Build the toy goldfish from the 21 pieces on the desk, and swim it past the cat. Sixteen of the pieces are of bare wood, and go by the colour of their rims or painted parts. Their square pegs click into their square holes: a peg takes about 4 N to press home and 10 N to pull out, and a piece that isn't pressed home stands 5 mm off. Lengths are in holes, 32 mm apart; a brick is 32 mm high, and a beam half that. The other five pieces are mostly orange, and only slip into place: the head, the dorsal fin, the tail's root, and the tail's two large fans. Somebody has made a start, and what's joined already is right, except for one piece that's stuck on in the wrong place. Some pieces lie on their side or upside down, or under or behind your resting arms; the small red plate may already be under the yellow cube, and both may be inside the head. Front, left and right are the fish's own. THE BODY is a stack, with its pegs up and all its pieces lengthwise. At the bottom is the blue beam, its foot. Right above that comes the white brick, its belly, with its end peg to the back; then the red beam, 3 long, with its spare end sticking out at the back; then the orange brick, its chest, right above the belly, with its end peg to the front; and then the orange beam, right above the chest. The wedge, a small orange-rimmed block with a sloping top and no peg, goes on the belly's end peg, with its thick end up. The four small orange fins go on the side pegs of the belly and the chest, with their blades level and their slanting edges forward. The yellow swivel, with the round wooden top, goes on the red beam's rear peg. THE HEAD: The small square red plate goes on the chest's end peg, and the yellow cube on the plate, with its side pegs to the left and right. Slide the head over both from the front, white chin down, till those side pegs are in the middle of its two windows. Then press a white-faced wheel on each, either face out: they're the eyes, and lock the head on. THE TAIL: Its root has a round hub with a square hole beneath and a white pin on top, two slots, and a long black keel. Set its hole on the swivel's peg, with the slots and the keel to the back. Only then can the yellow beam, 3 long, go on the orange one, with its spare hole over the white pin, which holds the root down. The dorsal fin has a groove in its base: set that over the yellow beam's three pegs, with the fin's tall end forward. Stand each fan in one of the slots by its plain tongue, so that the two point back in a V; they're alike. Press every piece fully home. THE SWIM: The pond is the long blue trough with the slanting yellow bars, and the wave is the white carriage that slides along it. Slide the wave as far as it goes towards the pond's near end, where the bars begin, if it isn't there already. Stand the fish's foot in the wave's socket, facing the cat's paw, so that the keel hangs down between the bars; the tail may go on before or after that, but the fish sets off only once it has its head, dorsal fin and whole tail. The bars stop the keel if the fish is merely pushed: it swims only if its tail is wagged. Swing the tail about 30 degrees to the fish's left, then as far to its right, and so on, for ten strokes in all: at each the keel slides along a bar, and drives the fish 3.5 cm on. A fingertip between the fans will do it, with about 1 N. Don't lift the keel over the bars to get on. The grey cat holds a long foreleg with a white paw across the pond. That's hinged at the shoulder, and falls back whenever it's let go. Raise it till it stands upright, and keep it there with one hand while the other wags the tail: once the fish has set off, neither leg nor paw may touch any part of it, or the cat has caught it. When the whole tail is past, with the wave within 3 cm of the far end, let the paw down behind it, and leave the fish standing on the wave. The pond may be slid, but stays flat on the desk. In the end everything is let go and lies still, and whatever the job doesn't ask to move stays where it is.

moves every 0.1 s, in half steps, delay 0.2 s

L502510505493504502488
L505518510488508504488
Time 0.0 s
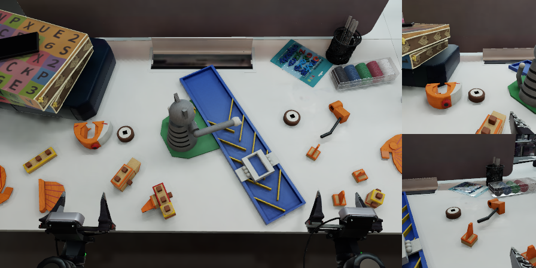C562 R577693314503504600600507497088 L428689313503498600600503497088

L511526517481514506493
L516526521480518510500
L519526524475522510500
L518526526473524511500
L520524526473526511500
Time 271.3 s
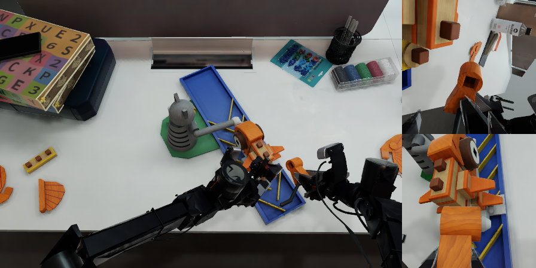C562 R557696327437553557578543546024 L542691325577546545533412534053

R486494486501496504490 L513496505
R489496490 L509498505
R492498493 L503500503
R493500495
R493500495 L501496503
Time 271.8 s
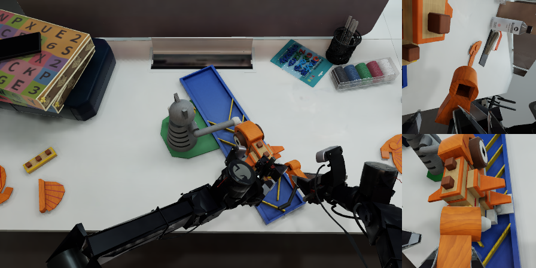C562 R555694325436552557577544547024 L544691325577546544534412533053

R495500496 L501496504
R494500498 L501498504
R496500499 L499498502
hold
hold
hold
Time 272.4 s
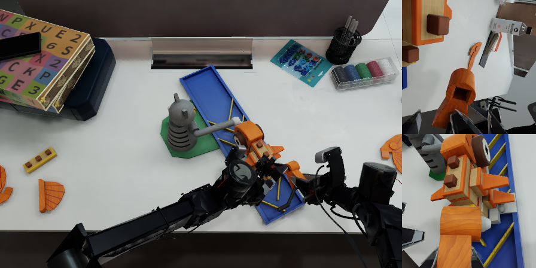C562 R554694325435551556576545547024 L544690325576546545534412533053

hold
L516506510500504500500
L527510518499508502500
L522512514499506502500
L516514510
L518512509
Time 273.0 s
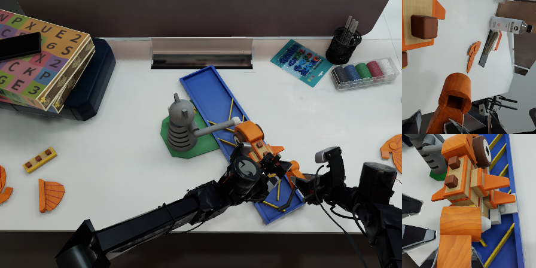C562 R554694325435551556576545547024 L548691327577547544535412532053

L518512509
L516508508
L511502506
L511502506
L513504505
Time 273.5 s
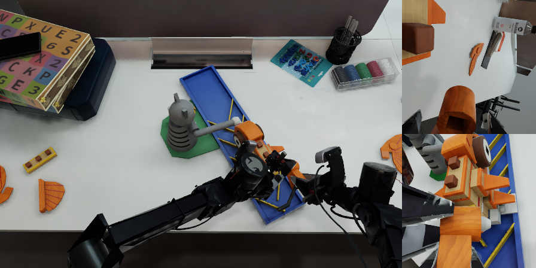C562 R554694325435551556576545547024 L551694330577547544536412532053

L513506505
L513506505
L509502503
L504500499
hold
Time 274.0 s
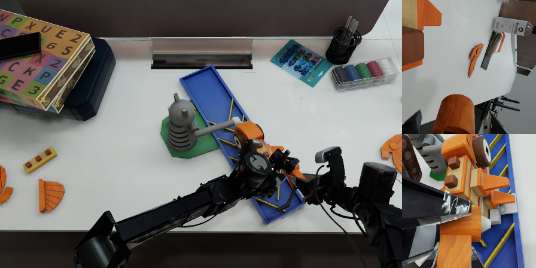C562 R554694325435551556576545547024 L553695331577547544536412532053

hold
L502498501501502498460
L502500501500502500460
L503500499500502500462
L501500498500502500472
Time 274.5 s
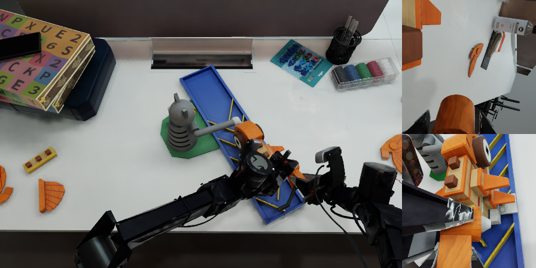C562 R554694325435551556576545547024 L554695331577547543536412532034

L500502500500500500471
L501502498500500500471
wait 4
R498500499500500500539
R498500499500500500539
R500500500500500500532
R503500499500502500512
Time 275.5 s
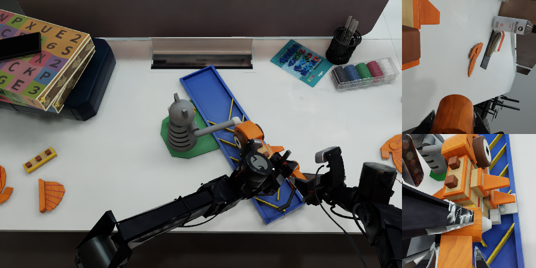C562 R554694325435551556576545548040 L554695331577547543536412531030

hold
hold
hold
hold
R514492490 L500498500
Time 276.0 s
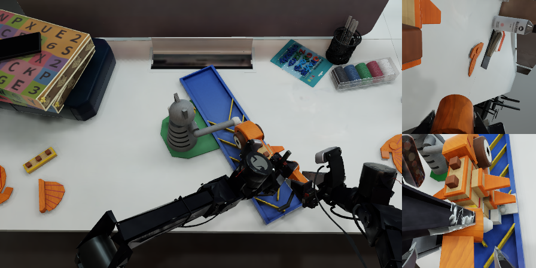C562 R554694325435551556576545547061 L554696331577547543536412531030

R526482480
R536472466
R538466458
R541464451498494499500 L483486505504500495490
R538462448497492501500 L468476508506500489490
R493460466492486512500 L454460511510502484490
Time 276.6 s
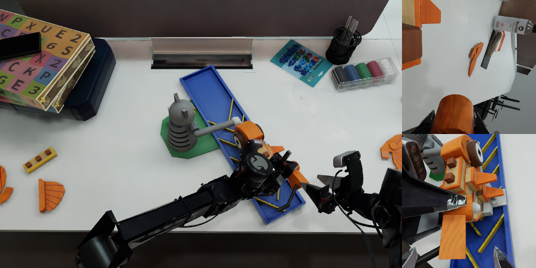C562 R563688319436551558577544545061 L554696331577547543536412531030

R447460487486482521500 L448448513512504479490
R441464500486486521500 L456454510510504483490
R442466507486490521500 L454454509511504481490
R438466514486490522500 L446450508512504479490
R436466518486490522500 L443446510514506478490
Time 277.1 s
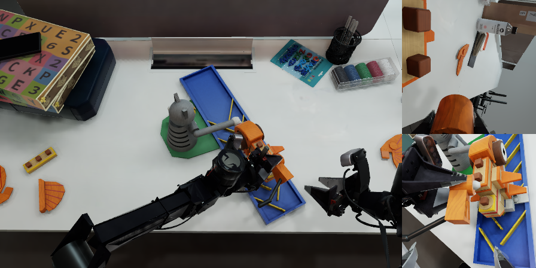C562 R558680315427549548568554549061 L543689333582536545526407526030

R436466518486490522500 L443442511514504478490
R434464517486490522500 L443444510513506477490
R437464516486490522500 L445448510513506477490
R436464513484490522500 L442448507513506477490
R433464510484488522500 L440448502514506478490
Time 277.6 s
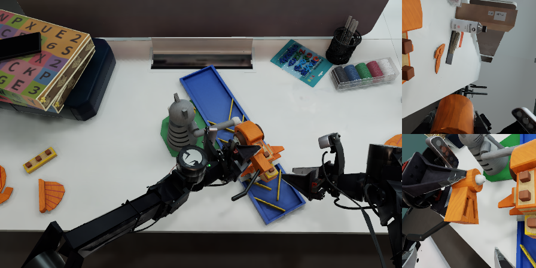C562 R543673319416541536554569548061 L529679336587518545511402517030

R434464506484488520500 L441448500514504479490
R436464507484488520500 L441450500514504479490
R433464508484488520500 L438450501514506479490
R435466509486488521500 L438452501514506479490
R437464509486488521500 L441452498514506479490
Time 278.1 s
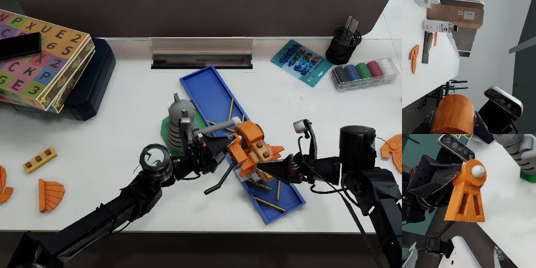C562 R528666322408531523538582542061 L514669338590500545496400507030

R443466511487490519500 L446456498513506481490
R450470510490490516500 L454462498510506484490
R461474507493492513500 L465470498508506488490
R471478504494494511500 L472476496506504489490
R475480504495496509500 L475480498505502491490
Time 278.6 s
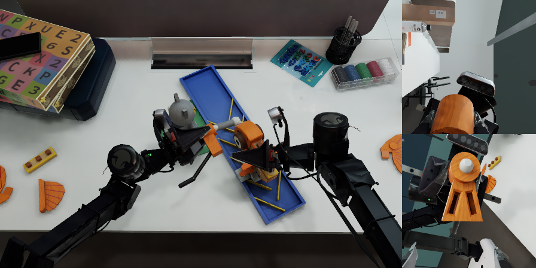C562 R515660324403520512523590536061 L502660339590483541482402498030

R477482505497496508500 L479482499505502493490
R482486504498496506500 L481486500505502493490
R484488503 L484488498502502494490
R486488503499498504500 L485490499502502494490
R486488503499498504500 L485492501
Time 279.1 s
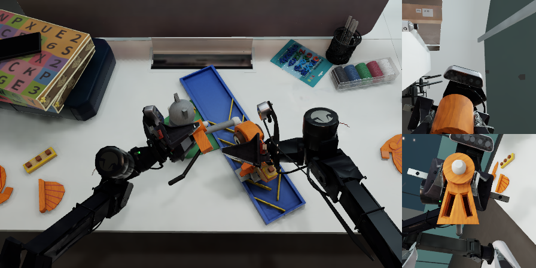C562 R509657325401515508517593532061 L497656339589476539476403494030

R486488503498498506500 L485492501501502496490
R489490502 L491496501
R495492502 L496498501
hold
hold
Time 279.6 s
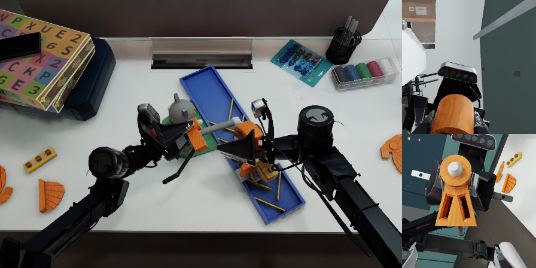C562 R507656325401512506514594531061 L494654339589473537474404493030

hold
hold
hold
hold
hold
hold
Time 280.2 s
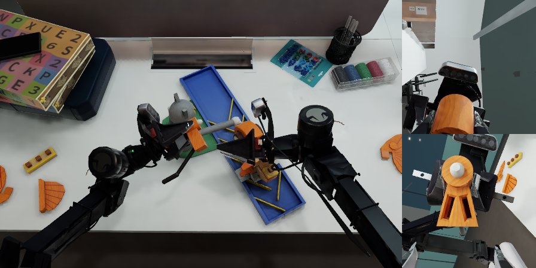C562 R507655325401512506513594531061 L494654339589473537474404494030

hold
R482500502503502499500
R465502502501504496500
R473502505
R478504507
R478506507
R477504505
R483502507
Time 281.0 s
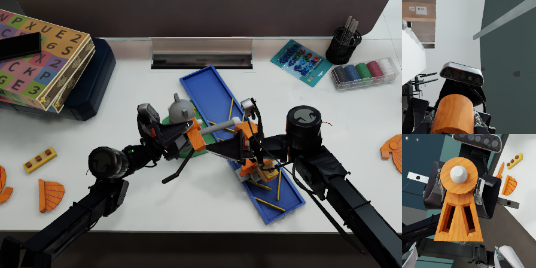C562 R501656325401514507515594532061 L494654339589473537474404494030

R492500506
R492500506
R488500504
R485502505
R485502505
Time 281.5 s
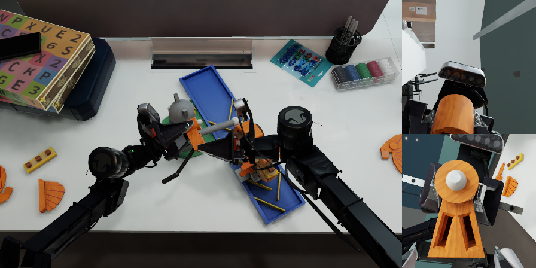C562 R497656326401514507515594532061 L494654339589473537474404494030

R492502504
R497500503
hold
hold
hold
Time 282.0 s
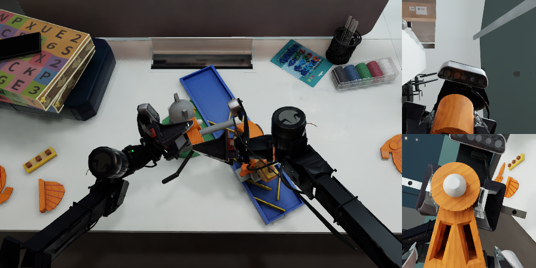C562 R495657326401514507515594532061 L494654339589473537474404494030

hold
R501500503500502500460
R499500502500500500460
R500500500500500500460
R501500498502500501460
R501500498502500501460
R500500500502500501460
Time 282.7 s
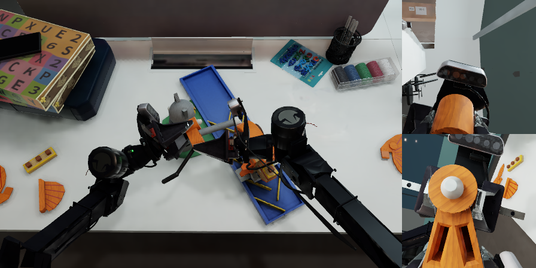C562 R495657327401514508516594531040 L494654339589473537474404494030

hold
hold
hold
hold
L500500500500500500525
L500500500500500500525
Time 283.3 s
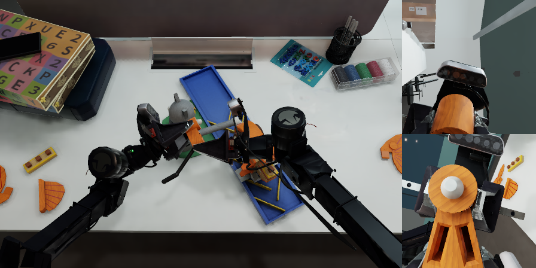C562 R495657327401514508516594532040 L494654339589473537474404493030

L500500500500500500521
hold
hold
hold
hold
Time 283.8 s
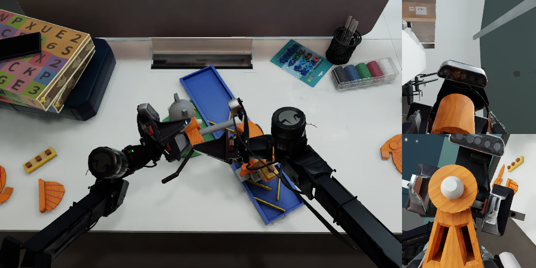C562 R495657327401514508515593532040 L494654339589473537474404493053

L482506491
L463512485
L442514477
L434514472502500501500
L449510477
L448514490490494503500
L440524502477486505500
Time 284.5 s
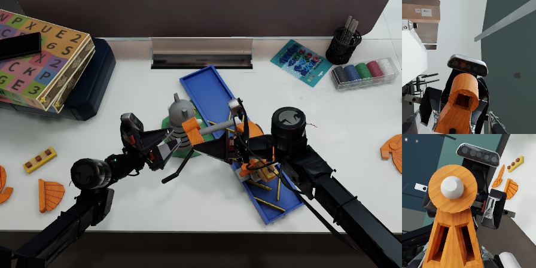C562 R495657327401514508515593532040 L483659335589474539474403495053

L456522505479488505500
L456528510476486506500
L444534514471484509500
R511508500500502494490 L434540517466478511500
R522516499503502486490 L434546517464480511500
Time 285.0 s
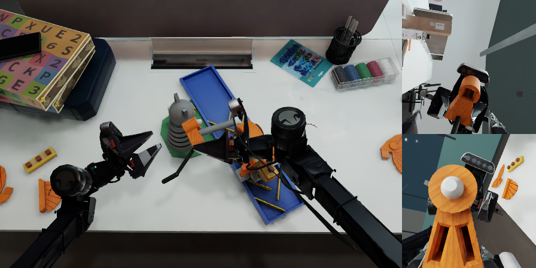C562 R495657327401514508516593532040 L471663336585484550478403507053

R536526500508504477490 L433548514464480511500
R543534498512506472490 L434546513464480511500
R550542497514506467490 L435540509467480509500
R556546497513506462490 L433542508467480509500
R559548496514506460490 L433542508465480509500
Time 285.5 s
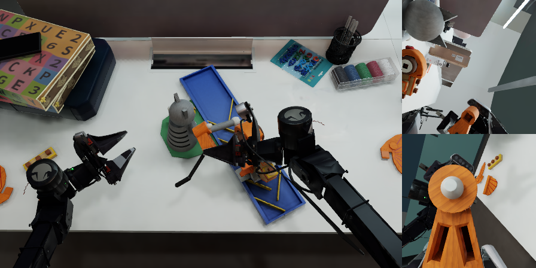C562 R501662326405528512530588536040 L454672339574507567481406530053

R560548494516506461490 L434542506465480509500
R560548494516506461490 L432542506465480509500
R562548492514506460490 L432542506464480511500
R563552491512504460490 L432542506464480511500
R563552491512504460490 L433542504465480509500
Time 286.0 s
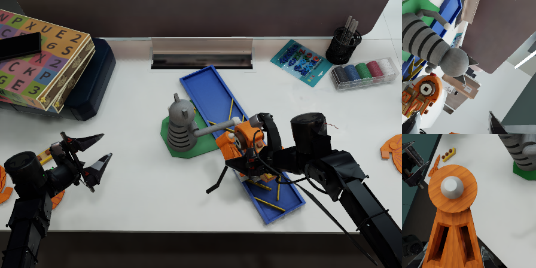C562 R513671325416550521554572543040 L440680341562528573480415549053

R563550491512504460490 L434544502465480509500
R563548491512504460490 L434542502465480509500
R563548491510504459490 L434540502465480509500
R565548491510504459490 L432540501465480509500
R565546491512504460490 L432542501465480509500
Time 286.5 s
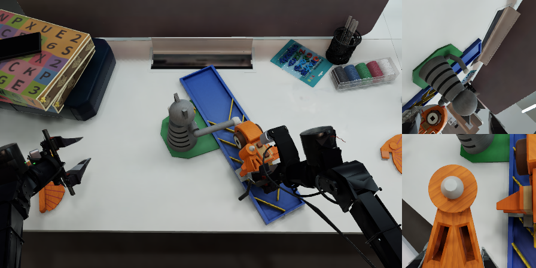C562 R529683322439573532577543547040 L422690343545554571474432569053

R565544491512506460490 L434542502463482508500
R564544493512506460490 L434540500463482508500
R561544494512506462490 L432540499463480508500
R540546506510504472490 L432540499463478508500
R521548518507502479490 L433540497463478508500
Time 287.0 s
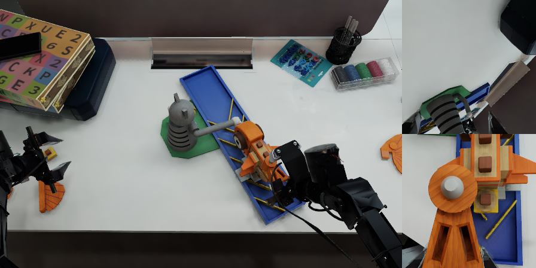C562 R544693320466584542587512547040 L406698345530575559467451580053

R508530518505502491490 L433538497463478508500
R503512510 L431538497463478508500
R500502506 L434538495461478507500
L435540492461478507500
L436540490461478507500
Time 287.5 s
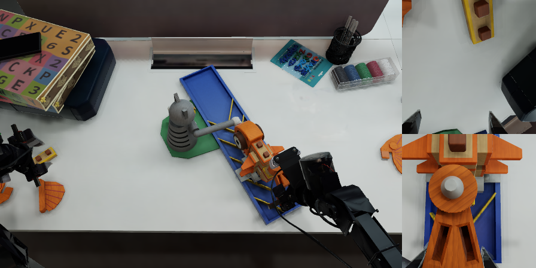C562 R548701321476586546589500546040 L389707347516590540456470585053

L438538489464478506500
L460524488475484504500
L468518489478486503500
L469516493480488503500
L467520490480488503500
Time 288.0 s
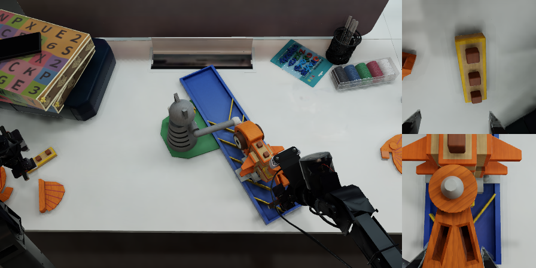C562 R548701321477586546589499546040 L376714347506598519445487583053

L475516487480490501500
L481512489485490501500
L485510488487492502500
L485508488487494502500
L485508488487494502500
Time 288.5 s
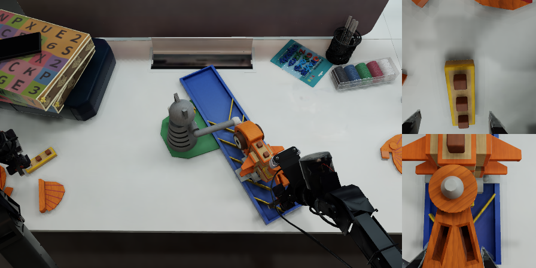C562 R548701322477586546589499546040 L370718348502600508440495580053

L487508489487494500500
L487508489487494500500
L491506488489494500500
L497504486494496500500
L500500487
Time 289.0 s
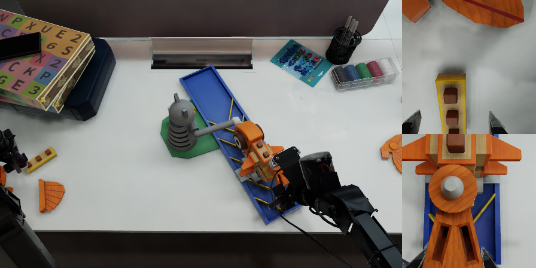C562 R548701322477586546589499546040 L366719349501600502437499578053

L501498490
L500494494
L501494492
L500496494
L500496494
L501498496
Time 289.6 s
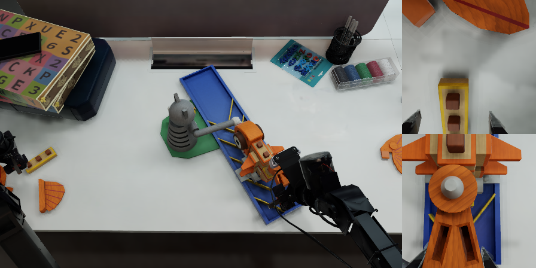C562 R548701322477586546589499546040 L366720348501600501436500577053

hold
hold
hold
R499504504499500497490 L503516499
R498508506499500496490 L505530498
R498504506 L504524501
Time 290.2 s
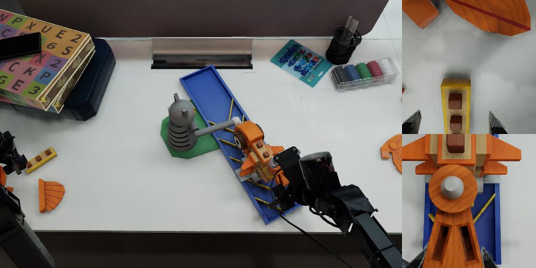C562 R548701322477586546589499546040 L366720347501600500436501577053

R497502508 L500520506
R496504505501500498490 L499520508
R496506505 L500524506
R497504503501498496490 L500522506
R499502502 L501516504
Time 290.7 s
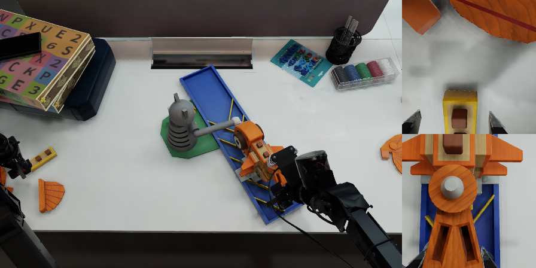C562 R548703323479586545589498546040 L367725346501600499436501577053

L499516504
L499518504
L501520504
L501522504
L501518503
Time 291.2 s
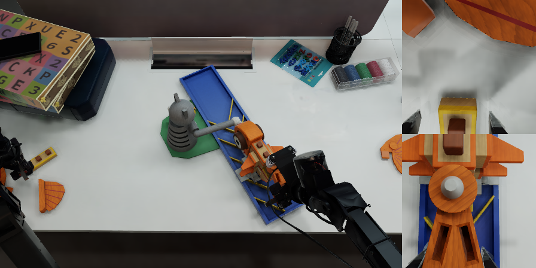C562 R548703323480587546589497546040 L367728346501600500436500577053

L501514503
L499510502
L501508503
L501508503
L501508503
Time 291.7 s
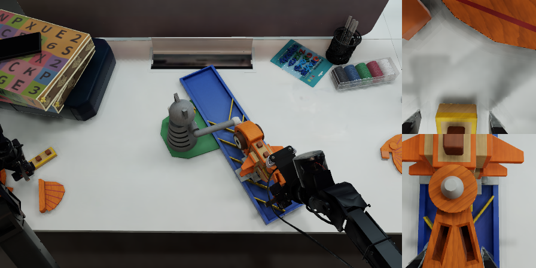C562 R548703323480587546589496546040 L367730346501600500436500577053

L499506502
hold
hold
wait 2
R497502503 L500500500500502500460
R496502505 L500500500500502500460
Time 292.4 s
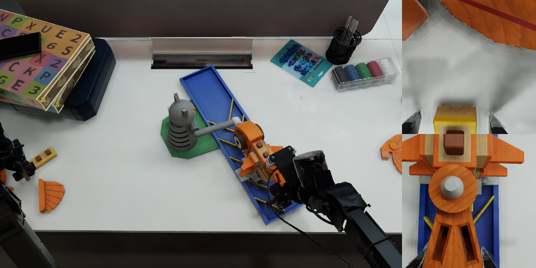C562 R548703323480587546588496546040 L367731346501600500436501577053

R498504506 L500480500500500500461
R499504502 L501460498500500500470
R498504499 L524444494498506499470
R497502497 L544438490498512499470
L534454495500510500490
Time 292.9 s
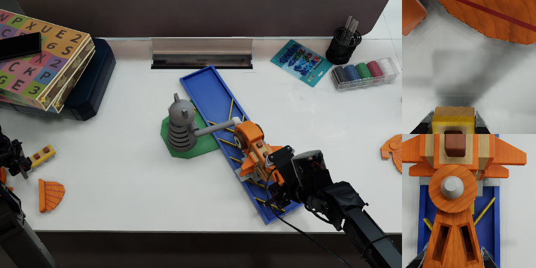C562 R547704324480587546588496547040 L367727347501600500436500577031

R502500501 L545474493500514500490
R506500500 L560484487500518500490
R508500501 L575478493502522501490
R503500499 L577478498504524501490
R499500496 L574484495502522501490
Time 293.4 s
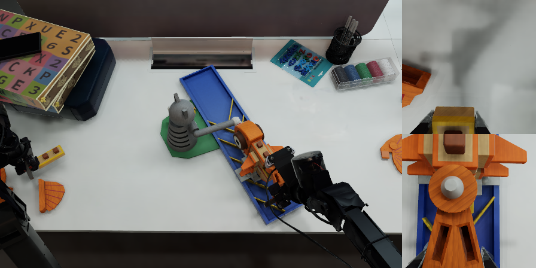C562 R547704324480587546588496547040 L377720344501600498443502582031

R498502495 L573486492502522501490
R499502496 L575488493502522501490
R501502496 L575490493502524501490
R503500497 L575492493500524500490
L574492490500522500490
